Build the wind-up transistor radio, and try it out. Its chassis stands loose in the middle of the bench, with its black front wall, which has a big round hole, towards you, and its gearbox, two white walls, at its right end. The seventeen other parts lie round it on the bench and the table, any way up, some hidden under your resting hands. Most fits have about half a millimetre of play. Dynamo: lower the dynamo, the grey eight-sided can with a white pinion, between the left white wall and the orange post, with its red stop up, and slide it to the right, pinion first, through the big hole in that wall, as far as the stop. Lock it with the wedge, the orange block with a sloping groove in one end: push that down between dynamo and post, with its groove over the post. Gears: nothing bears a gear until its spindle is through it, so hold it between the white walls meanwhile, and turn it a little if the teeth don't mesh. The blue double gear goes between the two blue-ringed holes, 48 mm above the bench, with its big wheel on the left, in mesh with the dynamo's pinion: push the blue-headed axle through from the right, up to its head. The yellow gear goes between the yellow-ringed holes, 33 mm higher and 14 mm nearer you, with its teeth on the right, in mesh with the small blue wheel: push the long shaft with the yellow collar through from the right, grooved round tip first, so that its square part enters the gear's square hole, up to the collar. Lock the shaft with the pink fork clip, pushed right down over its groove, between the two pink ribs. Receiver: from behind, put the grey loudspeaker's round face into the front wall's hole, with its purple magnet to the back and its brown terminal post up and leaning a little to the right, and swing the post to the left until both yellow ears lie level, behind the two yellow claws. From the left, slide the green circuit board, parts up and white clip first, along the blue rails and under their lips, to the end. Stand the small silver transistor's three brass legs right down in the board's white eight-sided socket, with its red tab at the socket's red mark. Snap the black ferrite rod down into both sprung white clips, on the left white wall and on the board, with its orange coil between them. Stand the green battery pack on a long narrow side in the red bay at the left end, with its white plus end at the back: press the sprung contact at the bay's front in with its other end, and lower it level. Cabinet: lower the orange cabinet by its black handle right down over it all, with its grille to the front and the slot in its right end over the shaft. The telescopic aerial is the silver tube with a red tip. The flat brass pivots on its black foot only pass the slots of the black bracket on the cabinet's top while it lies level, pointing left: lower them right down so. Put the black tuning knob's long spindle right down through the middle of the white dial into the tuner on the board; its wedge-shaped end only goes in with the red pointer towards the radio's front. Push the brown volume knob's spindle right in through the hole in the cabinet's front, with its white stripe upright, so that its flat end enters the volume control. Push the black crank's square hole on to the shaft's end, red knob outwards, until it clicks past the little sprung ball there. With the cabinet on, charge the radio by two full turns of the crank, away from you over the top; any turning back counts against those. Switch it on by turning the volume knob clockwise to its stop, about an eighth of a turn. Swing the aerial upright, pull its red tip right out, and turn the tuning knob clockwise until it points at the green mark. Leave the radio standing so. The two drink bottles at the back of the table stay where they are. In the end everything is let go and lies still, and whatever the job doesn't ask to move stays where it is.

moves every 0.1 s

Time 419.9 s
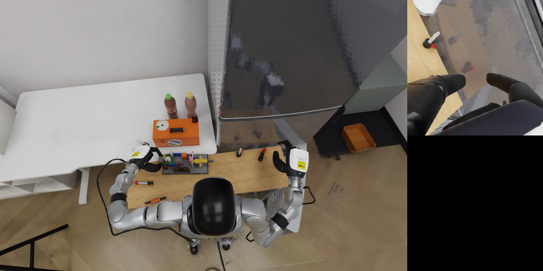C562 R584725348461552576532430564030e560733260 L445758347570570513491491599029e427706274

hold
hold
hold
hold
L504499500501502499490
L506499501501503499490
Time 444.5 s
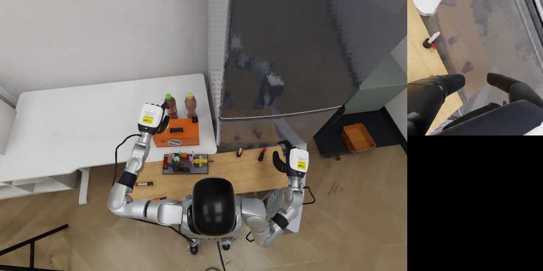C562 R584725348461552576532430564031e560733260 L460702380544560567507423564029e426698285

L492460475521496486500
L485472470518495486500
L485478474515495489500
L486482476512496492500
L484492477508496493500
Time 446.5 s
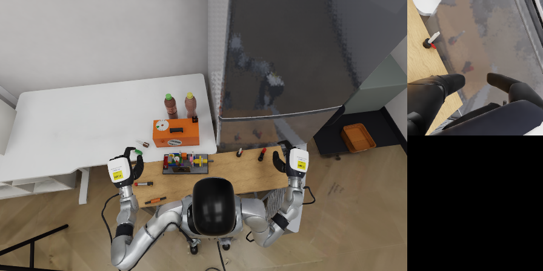C562 R584725348461552576532430564031e560733260 L428721339529542586457426551029e437700243

L486505471497494501500
L484507468497493500500e517492479
L487504475498495501500e514495484
L490502479498496501500
L492503481496497501500
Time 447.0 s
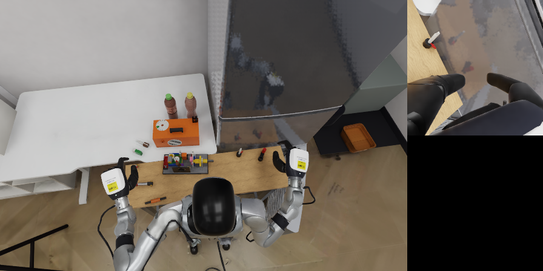C562 R584725348461552576532430564031e560733260 L421724328521546586451429550029e442698237

L493502482497496500500
L494501486497497500500
L495501488498497501500
L496500490
L496501490498498500500
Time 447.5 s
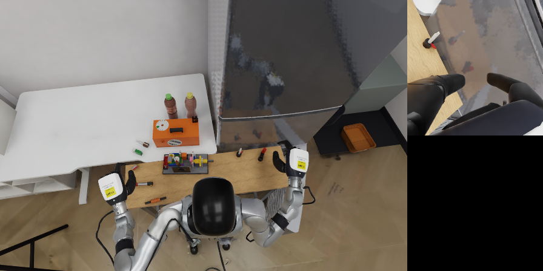C562 R584725348461552576532430564031e560733260 L419725324518549585449431551029e445696235

L498500492
L499498497
L501498502500501501500
L501499504
L501499502
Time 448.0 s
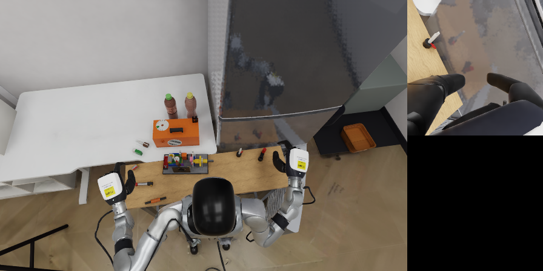C562 R584725348461552576532430564031e560733260 L419725324518549585450430551029e444696235

hold
L500501497
L501501497
L501501497
L501500498
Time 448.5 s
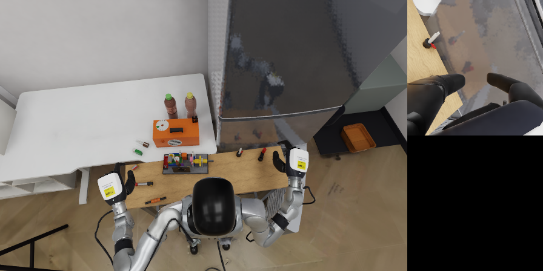C562 R584725348461552576532430564031e560733260 L419725324518550585450431552029e444695235

hold
hold
hold
hold
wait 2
L501496495496501504500
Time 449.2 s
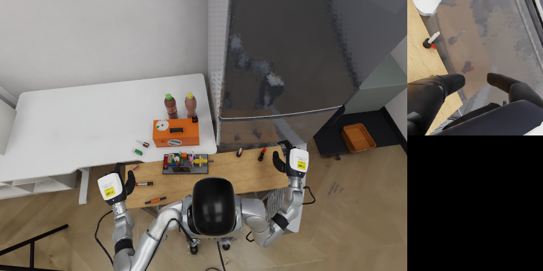C562 R584725348461552576532430564031e560733260 L419725324518551584451431552029e445694235

L501492489492501507500
L504497481488502512500
L505504478487503514500
L507515477485503516500
L509522478485504516500
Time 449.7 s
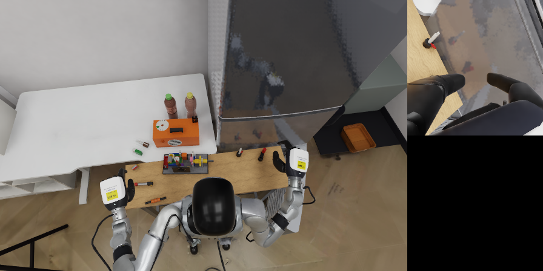C562 R584725348461552576532430564031e560733260 L421727314510569571465436568029e450685231

L510528481485504516500
L510532484484504515500
L510536489484503515500
L510538493483503515500
L509539499484503516500
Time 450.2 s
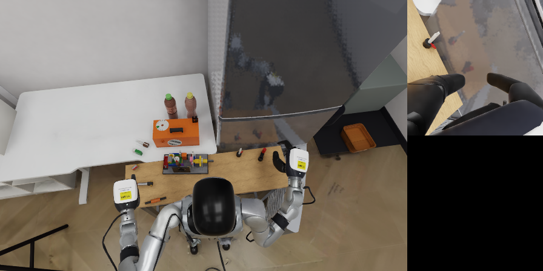C562 R584725348461552576532430564031e560733260 L426740310496585553483448584030e451686231

L509538504484504516500
L509538511484504516500
L509537515484504516500
L507534518486503515500
L506530516487503513500e489535516
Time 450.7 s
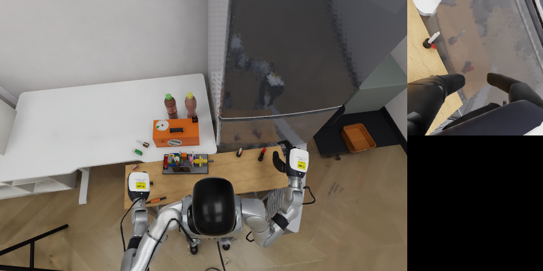C562 R584725348461552576532430564031e560733260 L428755317479592534499465594030e446698235

L505525514489503511500
L503518505492502507500
L503517503493502506500
L503514505495502505500
L502514507495502505500
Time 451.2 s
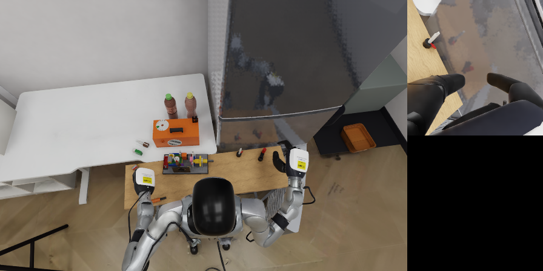C562 R584725348461552576532430564031e560733260 L429762321470592524504476597030e443706239

L502512505496502505500
L502510504496502504500
L503508505497502503500
L502507502
L502507498498501500500
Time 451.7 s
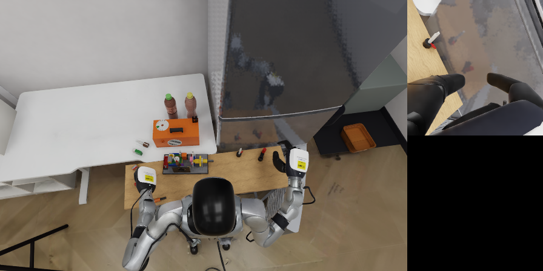C562 R584725348461552576532430564031e560733260 L428765322467592520505481598030e442710242

L502506497498500499500
L504504500
L504502501
L504501501
L505501501
L505501502
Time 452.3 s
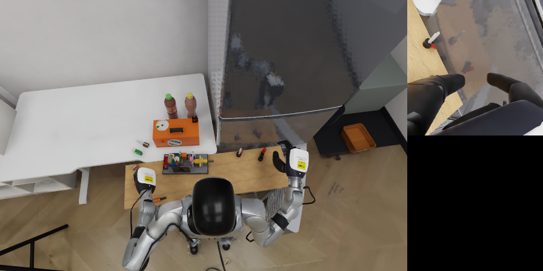C562 R584725348461552576532430564031e560733260 L427767321467593518504482598030e442710242

L505501502
L503500502
L502499501
L501499501
hold
hold
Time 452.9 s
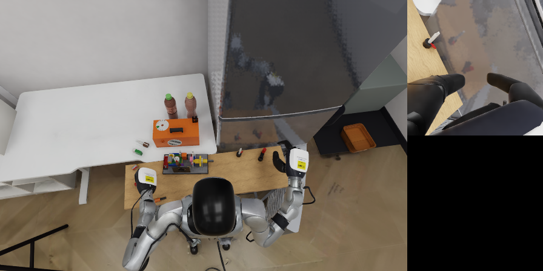C562 R584725348461552576532430564032e560733260 L428767321468593518505483598030e442710242

L500499501
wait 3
L499506502
L498511502
L497515501
L497515497
L497513498
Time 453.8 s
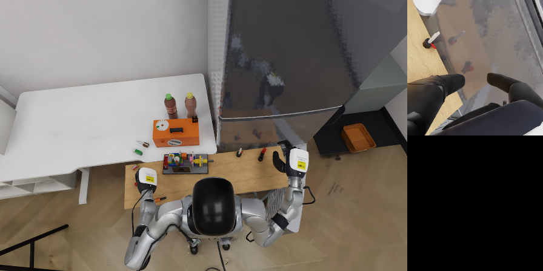C562 R584725348461552576532430564032e560733260 L428770322468593519505481598030e443713243

L498512498
L498510498
L498510498
L498510498
L498508498
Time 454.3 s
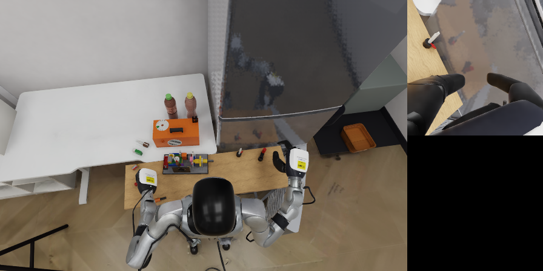C562 R584725348461552576532430564032e560733260 L427774322468593519505481598030e443714244

L499506497
L500504498
L500503498
L500502498
L499502498
L499502498
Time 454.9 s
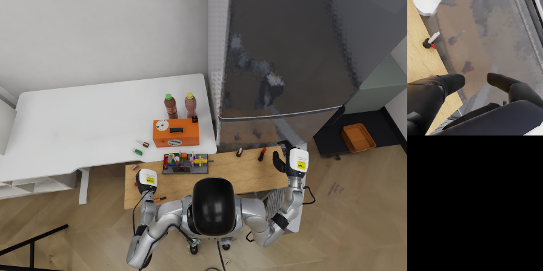C562 R584725348461552576532430564032e560733260 L427775322468593519505482598030e444715244

L499502499
hold
hold
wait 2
L502494499
L502487499
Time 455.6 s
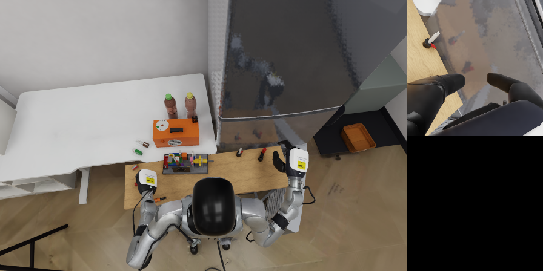C562 R584725348461552576532430564032e560733260 L427775322467593518505482598030e444715244

L503480499
L503477501
L503478501
L502479502
L495478509500497497500
